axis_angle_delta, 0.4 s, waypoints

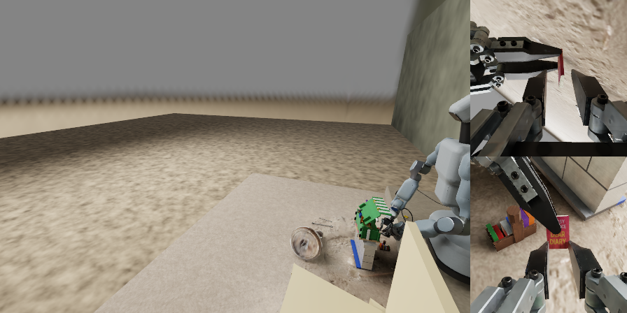R 304 -191 92, 37 71 -60, 92 -36 15, 20. L 304 -166 106, 38 -71 -60, 38 70 -60, 23. Camera 602 1836 1219, 44 -86 -28, -89 -45 0

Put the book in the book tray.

right position: -0.1 0.1 0.0; rotation: 0.44 0.19 0.87 0.2; gripper: 0.0
left position: 0.0 0.2 -0.1; gripper: 0.0
